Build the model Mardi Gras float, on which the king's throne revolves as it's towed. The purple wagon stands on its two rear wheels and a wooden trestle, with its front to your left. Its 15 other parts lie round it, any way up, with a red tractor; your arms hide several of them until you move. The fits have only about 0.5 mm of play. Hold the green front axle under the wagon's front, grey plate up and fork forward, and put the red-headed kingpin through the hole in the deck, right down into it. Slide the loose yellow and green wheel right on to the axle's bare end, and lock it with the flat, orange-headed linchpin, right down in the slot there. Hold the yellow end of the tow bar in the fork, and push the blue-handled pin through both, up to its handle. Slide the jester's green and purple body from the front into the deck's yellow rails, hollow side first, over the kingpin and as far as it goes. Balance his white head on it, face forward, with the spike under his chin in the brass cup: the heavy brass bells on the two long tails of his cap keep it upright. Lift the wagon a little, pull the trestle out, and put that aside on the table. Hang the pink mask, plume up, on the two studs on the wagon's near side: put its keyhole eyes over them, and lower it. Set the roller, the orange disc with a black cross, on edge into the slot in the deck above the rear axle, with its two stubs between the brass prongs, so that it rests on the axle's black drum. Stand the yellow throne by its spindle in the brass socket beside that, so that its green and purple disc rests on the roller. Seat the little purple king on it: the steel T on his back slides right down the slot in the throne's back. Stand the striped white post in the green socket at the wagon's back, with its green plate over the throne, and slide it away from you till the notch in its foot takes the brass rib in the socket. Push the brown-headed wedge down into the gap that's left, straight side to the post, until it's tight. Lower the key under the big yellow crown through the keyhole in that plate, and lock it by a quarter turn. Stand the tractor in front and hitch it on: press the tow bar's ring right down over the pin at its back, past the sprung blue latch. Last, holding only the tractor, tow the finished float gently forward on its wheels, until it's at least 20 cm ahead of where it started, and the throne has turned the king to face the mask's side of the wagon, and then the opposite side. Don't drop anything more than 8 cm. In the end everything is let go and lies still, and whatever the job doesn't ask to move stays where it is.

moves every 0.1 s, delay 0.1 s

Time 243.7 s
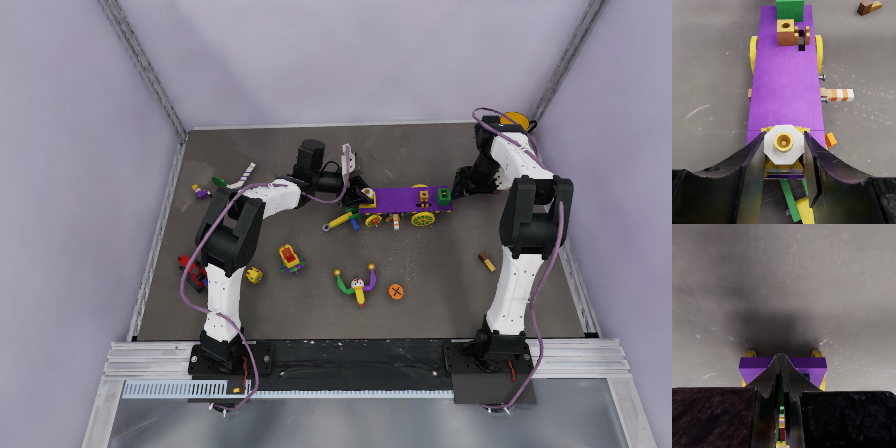C560 R573723395497600502502502400000 L516712395597524503503502400030

L504501499
L504500499
L504501499
L504500499
L503501499
L503501499
L503501499
L503500499
L503500499
L503500499
L503500499
L503500500500500500514
L503500501500500500514
R500500499 L503501500500500500514
R500500498 L500496498
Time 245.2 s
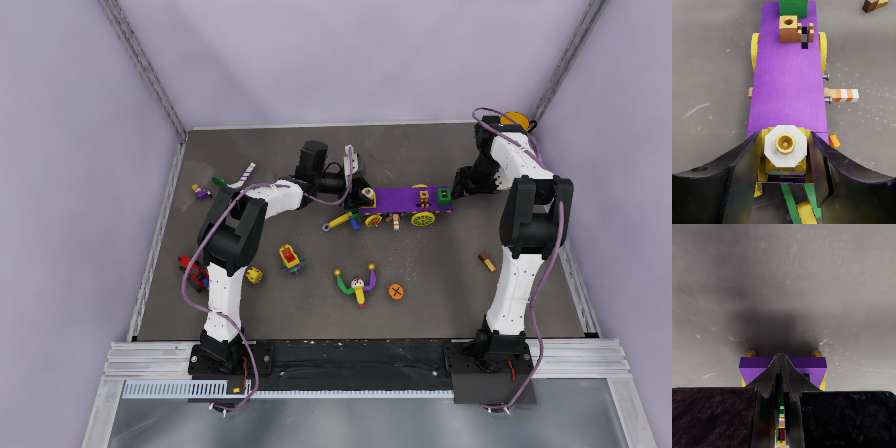C560 R573723395497600502502502400000 L517714395597525505504502400042

R502496497498500500500 L493495497
R505492495 L488495497
R507487495498499500500 L484494496
R510482496 L481494495
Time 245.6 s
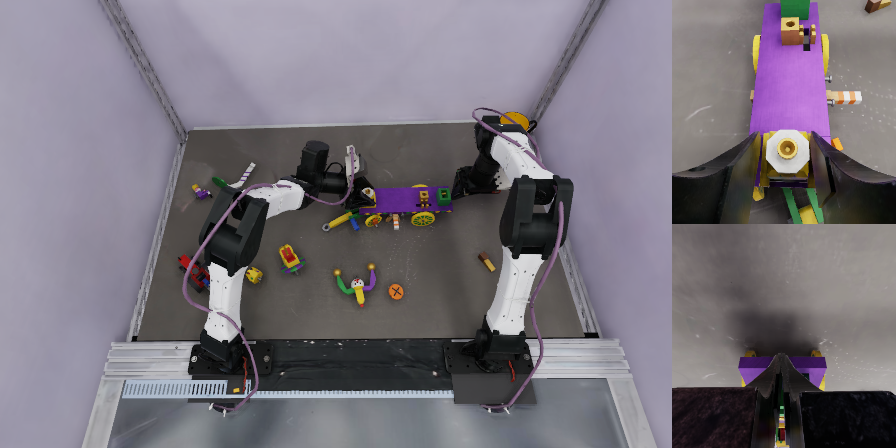C560 R573722395497600501502501400000 L518714396597525505505503400043

R513476496502494499500 L479493493498502499500
R516473495506490498500 L475492493497502500500
R521467487512483496500 L470492492496502500500
R523456480519477494500 L468491491496502500500
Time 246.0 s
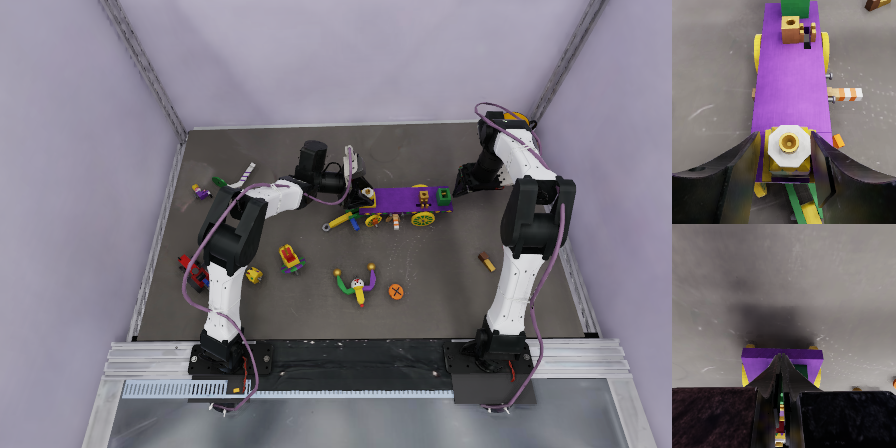C560 R575719395496600502507503400000 L516714396597525505504504400043

R526440471527470489500 L468490489496502501500
R528430469533466486500 L467488489496502501500
R529428467534465481500 L470485489496502502500
R531430467534466477500 L473483489496502503500
